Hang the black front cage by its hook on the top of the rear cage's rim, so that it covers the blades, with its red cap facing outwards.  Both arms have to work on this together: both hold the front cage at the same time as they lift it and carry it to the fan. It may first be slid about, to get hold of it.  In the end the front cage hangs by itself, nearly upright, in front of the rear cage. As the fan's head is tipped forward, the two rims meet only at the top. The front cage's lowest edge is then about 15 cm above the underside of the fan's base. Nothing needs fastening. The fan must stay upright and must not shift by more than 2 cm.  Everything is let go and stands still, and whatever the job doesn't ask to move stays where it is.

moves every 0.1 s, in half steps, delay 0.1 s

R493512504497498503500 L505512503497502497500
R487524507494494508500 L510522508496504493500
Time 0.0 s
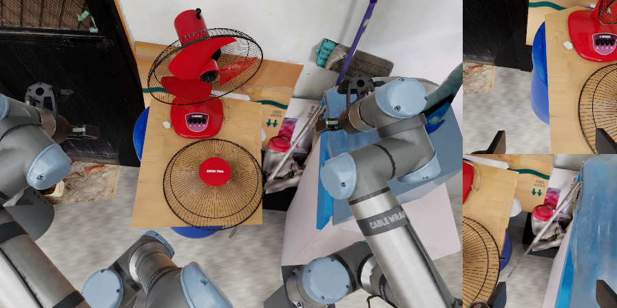C556 R579656380499588547600498506088 L395653370499587549600498505087

R470558520483486516500 L527554518490510484500
R456588529475478526500 L540582528484514475500
R434628543464470537500 L559620539475520463500
R418660554454462548500 L574650550468526454500
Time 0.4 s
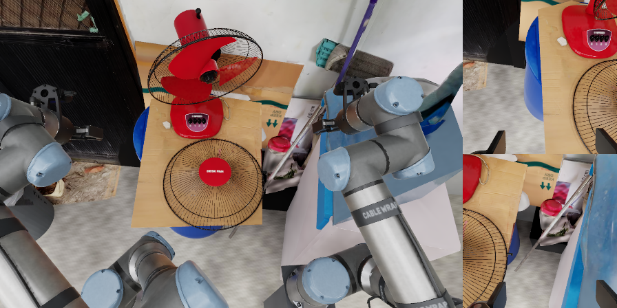C556 R575664382490591540599506513088 L398660373507589545600491501087

R406684562448456556500 L585674556465528447500
R400698565445452561500 L593686560461532441500
R397704568441452563500 L595694562461532439500
R395706568442450565500 L597696563458534438500
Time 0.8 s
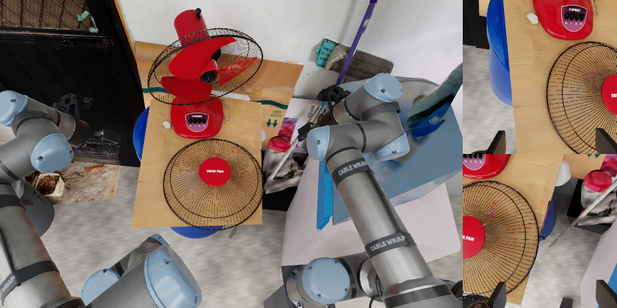C556 R563686390464592514591532526088 L407680380532590529595469492087

R395706570440450566500 L599698563458534438500
R395706570440450566500 L599698563458534438500
R395706570439452564500 L599696563458532438500
R397706570439452564500 L597694563459532440500
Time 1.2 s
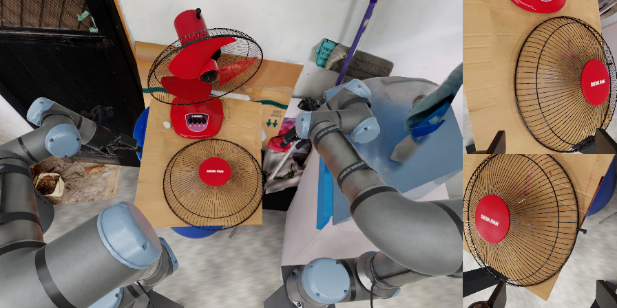C556 R549714399439576477569565532088 L420707389560580505580441487087

R404690564446456558500 L588678557462530445500
R413674558449460553500 L580662553465528449500
R431638545461470542500 L563628540474522459500
R447608535469476534500 L551600531480516468500
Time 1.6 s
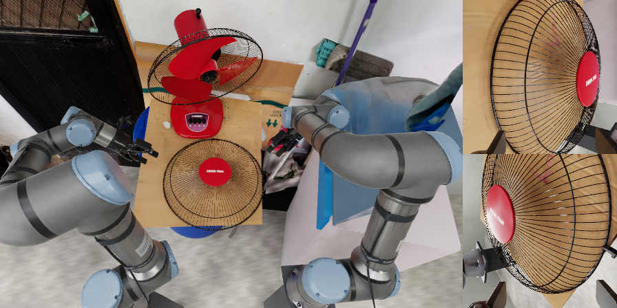C556 R539733405431556454549583527088 L429725395574566488565425488087

R464570523480486521500 L534564521487510480500
R479542513489492513500 L521540511493506487500
R487522507494496508500 L512520507497504495500
R495510503 L505510503
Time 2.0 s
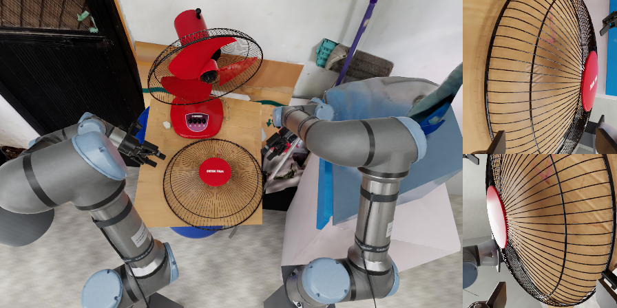C556 R535741408430546446540589523088 L433732397578559481558419489087

R497506503 L502504501
hold
hold
hold
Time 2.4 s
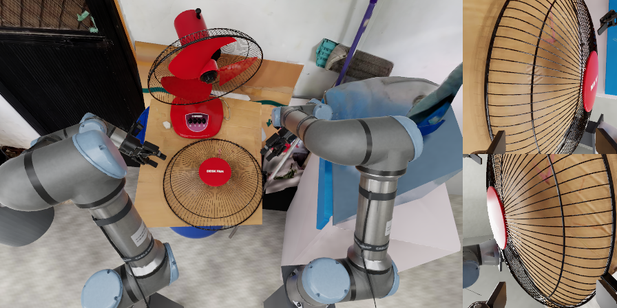C556 R535741408429545445539589522088 L433733397579559481558419489087

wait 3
R498510499 L502512501
R496520499 L502522501
R487546497502500500500 L506550501
R480568494 L511574502
R475578492 L513582501502500500500
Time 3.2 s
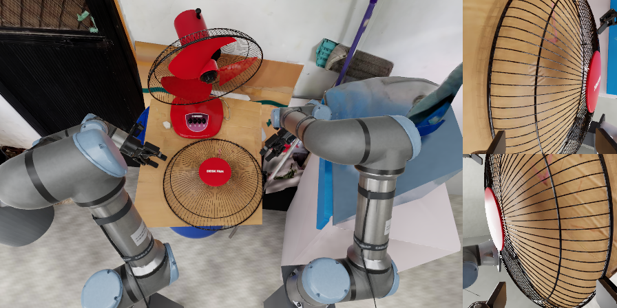C556 R534746408429545445539589523088 L433738397578559481558419489087

R473580490 L516584500
R477564491 L514566499
R482548492 L514548497
R488530495 L510530498
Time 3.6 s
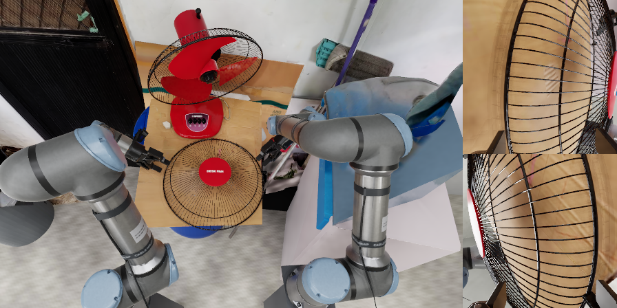C556 R531753407429545446539589523088 L435746397578559481558419488087

R493516496 L506518499
R495508497 L504510499
R498504499 L502504500
hold
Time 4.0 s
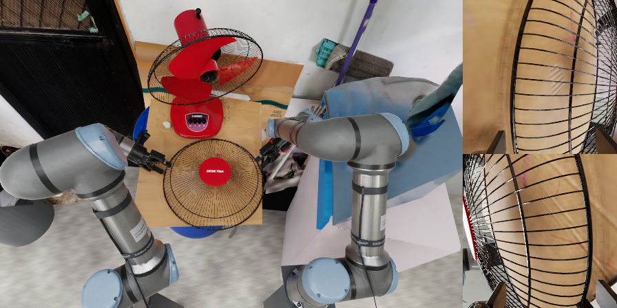C556 R530755407429545446539589523088 L436748397578559481558419488087

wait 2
R497500497502502500500 L504502499
R493500496 L508502500
R490498492 L512502499
R488498493 L514500499
R486498491 L516500498
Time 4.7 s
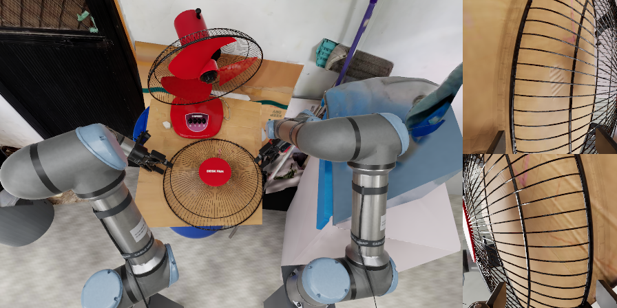C556 R529755407429546446540589523088 L437748397579559481558419488087

R486498491 L516500498
R500500500 L500500500
L500500500
R512500505
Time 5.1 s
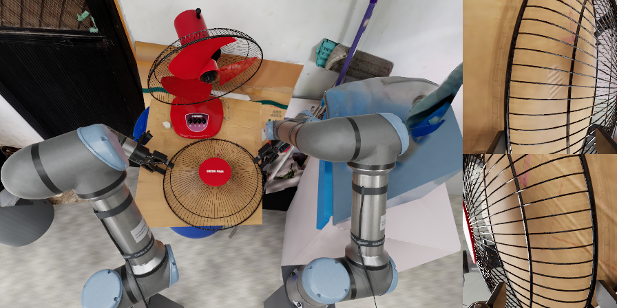C556 R528755406429546446540589523088 L438748397579559481558419488087

R514502505
R514502505
R512502505
R507500502
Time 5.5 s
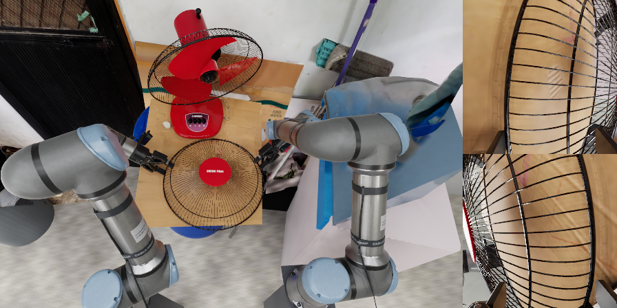C556 R529755407429546446540589523088 L438748397579559481558419488087

R504500501
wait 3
R503494505
R507490511500496500500
R500488525502490501500
R493488539504484501500
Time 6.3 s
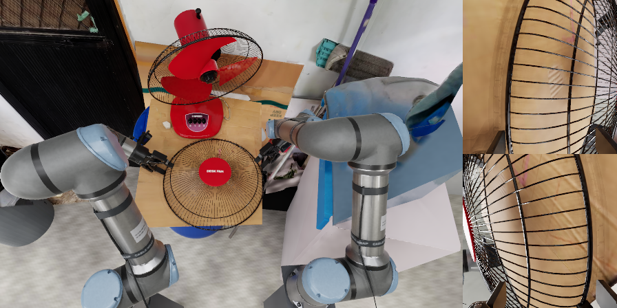C556 R530755408430546446539589524088 L438748397579559481558419488087

R486494543504482501500
R477498541506482501500
R478502530504486501500
R480506519502490501500
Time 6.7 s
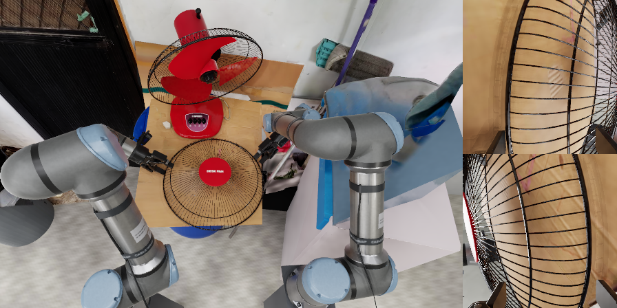C556 R529754412433547442537588528088 L438748397579559481558419488087

R486506510502492501500
R491504504
R494502501
hold
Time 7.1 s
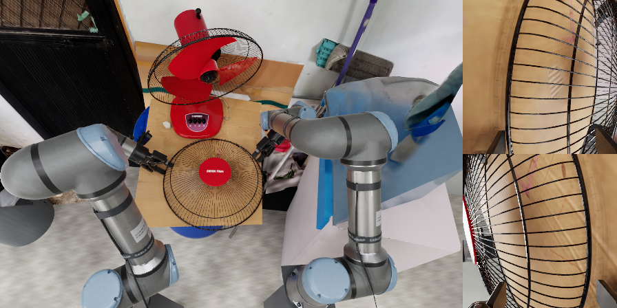C556 R527755414435547441536588530088 L438748397579559481558419488087

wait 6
R496500499
R493498498 L500498500
R489498496
R486498493
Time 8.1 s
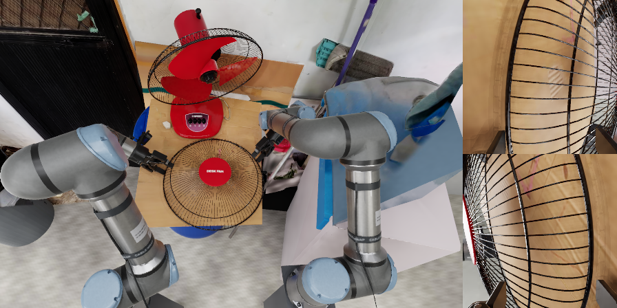C556 R526755414435547440536588530088 L438748397579559481558419488087

R486498491 L506498501
R486496491 L510498500
R486494491 L512498499
R486494493 L514498499
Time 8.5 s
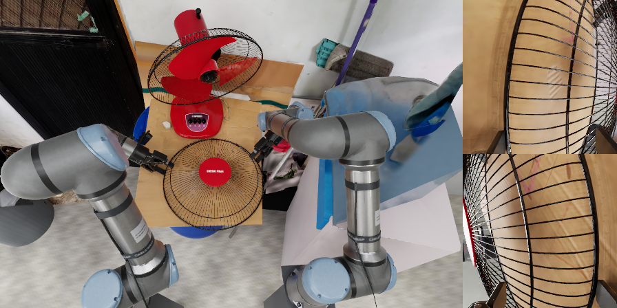C556 R525755412435547440536588530088 L438748397579559481558419488087

R490494494500502500463 L510498498500502500462
R491494496500502500463 L508500498500502500462
R495494497500500500463 L506500499500502500462
R496496499
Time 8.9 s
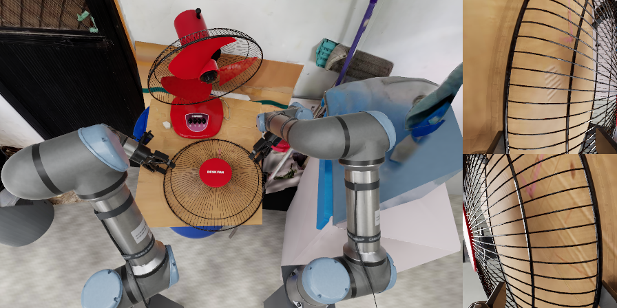C556 R524755412435547440536588530076 L439748397578559480558419488075

R498496499500500500475 L502500500500500500475
R500496500500500500484 L500500502500500498491
R502494501500500500484 L494502501500500498494
R502496501500500500484 L494502501500500500494
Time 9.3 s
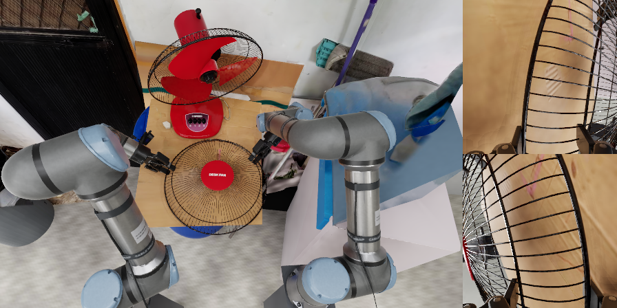C556 R524755412435547440536588530067 L439748396578559480558419488056

R502496501 L494502501500500500494
R502496501 L496502501
L496502501
L496502501
L496502501
L496502501
L496502501
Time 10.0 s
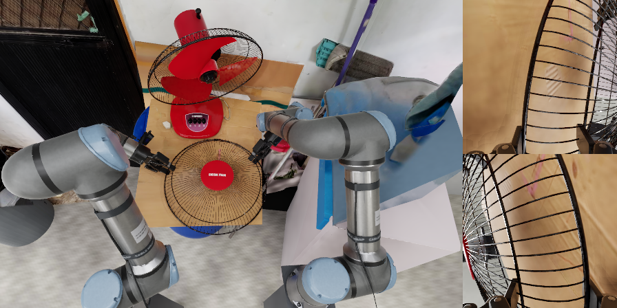C556 R524754412435547440536588530065 L439748396578559480558419488055

L496502501
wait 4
R500494500 L500494500
R500488500 L500486500
R498470500 L500468500
R498452500502500500490 L500450498502500500490
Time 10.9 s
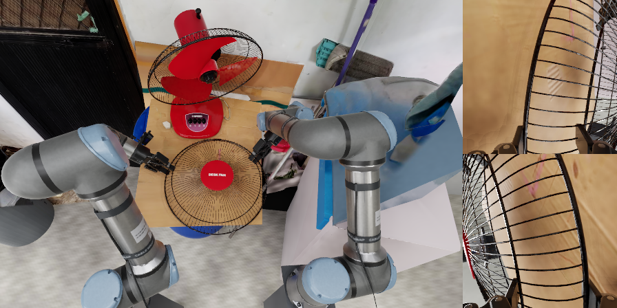C556 R524753412435547440536588530065 L438748397578559480558419488054

R498420500511500502490 L501418496510498500490
R499394502517498502490 L502394493517498502490
R499364502530496503490 L505366486530496503490
R499344502540494505490 L506348480540494505490
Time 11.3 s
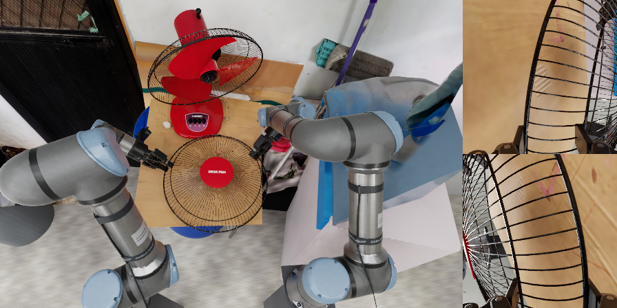C556 R524741413435550443535586536064 L438736396578561485558421483053

R498326500553492508490 L508334471553492506490
R496312501562492508490 L509324467562492508490
R497304497568490510490 L511322460568490508490
R497300495572490509490 L513322458572490509490
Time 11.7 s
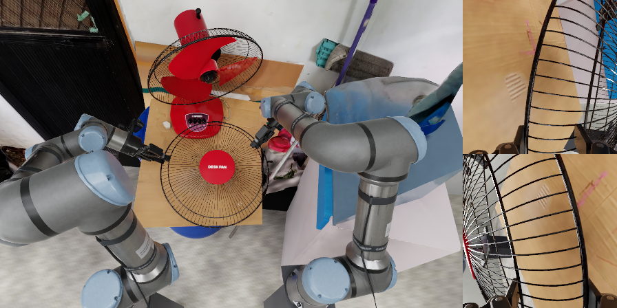C556 R524722413435559452532578554064 L439718393577564500561427469052

R498300492573490511490 L513326458575490511490
R500300492575490511490 L514330457575490511490
R500306500575490511490 L513338470575490511490
R498312511575490511490 L514346480575490511490
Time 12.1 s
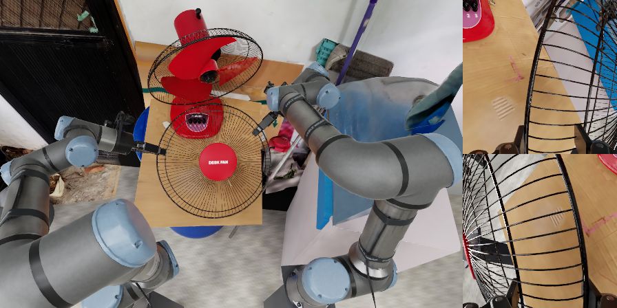C556 R524698413434568470526559576064 L440697389573564523566442452052

R499322529575490511490 L513360503575490511490
R497330546575490511490 L511370522575490511490
R497340566575490511490 L511382547575490511490
R497346581577490510490 L511390563577490510490
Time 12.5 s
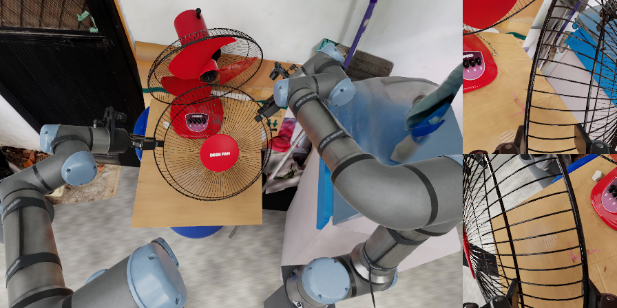C556 R524677417432572489520534592064 L441680390569557545570463440052

R497352589577490510490 L512398575576490509490
R498356593577490510490 L513402581576492509490
R500364595575490511490 L516408583574492509490
R500368593572490509490 L518414582572494509490
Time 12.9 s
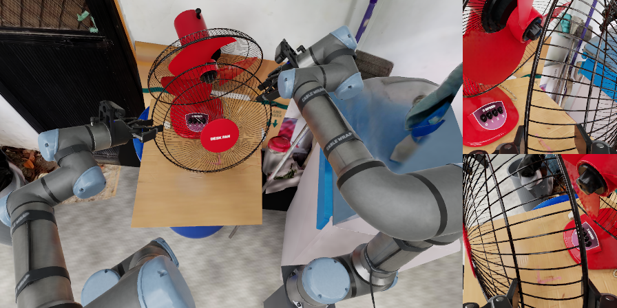C556 R524658429428569511515500599063 L441667401563540566575489435052

R501384582566490509490 L518426574565494507490
R501400574560492508490 L516438568559494506490
R500424560547494507490 L515452556548496505490
R501444545536494506490 L515464544538496503490
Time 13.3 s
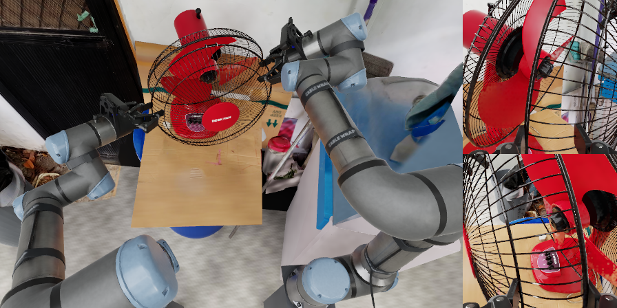C556 R524646437425562524512478597063 L442660409560527575577506436051

R499464531523496503490 L513478528525498502490
R498480519513498503490 L510486514515500501490
R498490509506498501490 L508492506508500500490
R497496505 L506496501
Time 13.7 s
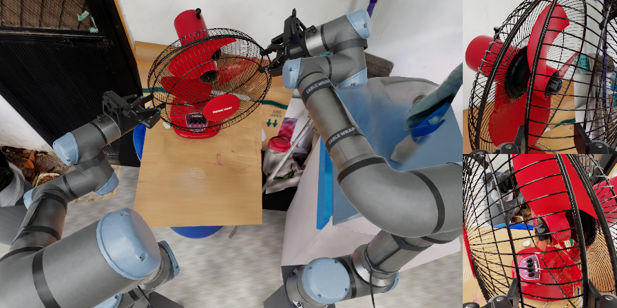C556 R524642441425559529512469594063 L442657412559520578578513438051

R497498503 L508498498
R497500503 L508498498
R496502501 L508500498
R496504501 L506500499
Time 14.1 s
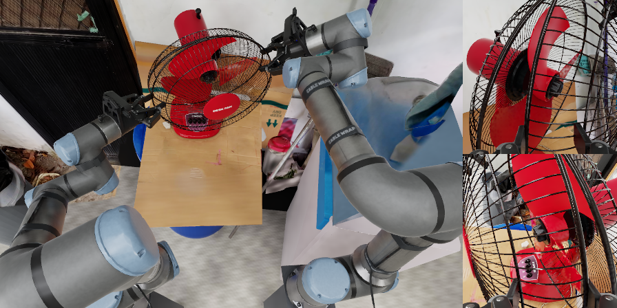C556 R524641441425559529511469594063 L443657413559519579578514439051

R496504501 L506500499
R496502501 L505500497
R496502501 L507500496
R496502501 L507500496
R496502499 L507500496
R496502499 L507500496
R495502503 L504500501
R494502508 L503500503
R488502519 L499500513
R484502528 L497500521
R483504533498498500490 L495502524498500499490
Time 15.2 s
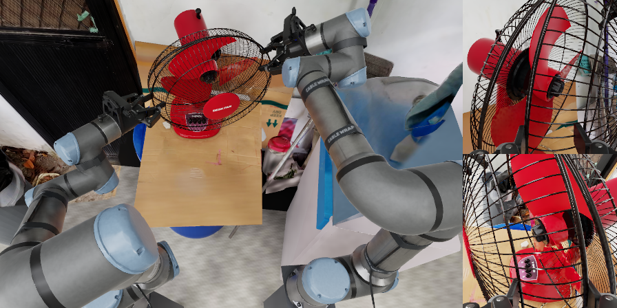C556 R524641442424559529511469594063 L442657414559519579578514439051

R483504533 L496502526498500499514
R488506526 L498504519
R490508517 L501506514
R491512513 L502510510
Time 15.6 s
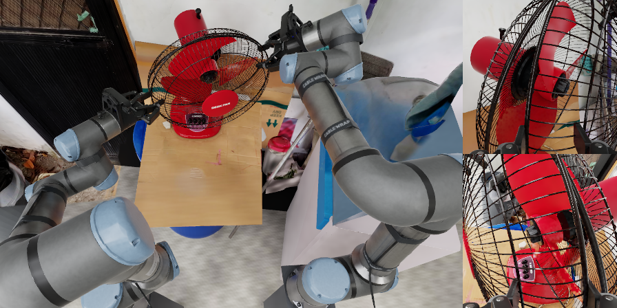C556 R522642446424559528511469595061 L441658417559520579578513439060

R492514508 L502512508502502500494
R494518508502498501492 L502516508502502500485
R494520508 L502518508504502501485
R500500500500500500500 L500500500500500500485
